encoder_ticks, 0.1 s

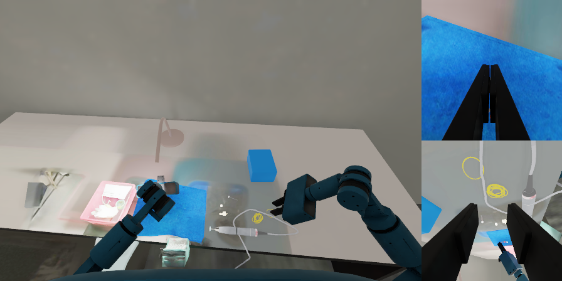R joints 122 -79 54 108 41 -98 -16, 415 -231 105, 19 43 -88, -92 39 -1, 29. L joints -98 -103 133 -93 28 85 -47, 546 202 19, 53 5 -84, 11 -99 1, 1. Torso joints 317. Base. Camera 61 -1 770, 73 0 -69, 0 -100 -1
3435,1152,2665,3279,2518,933,1864,29,938,879,3563,989,2365,3014,1515,1,317,0,0,2048

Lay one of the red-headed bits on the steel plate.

3435,1153,2665,3279,2518,933,1864,29,938,879,3564,986,2364,3022,1515,0,317,0,0,2048
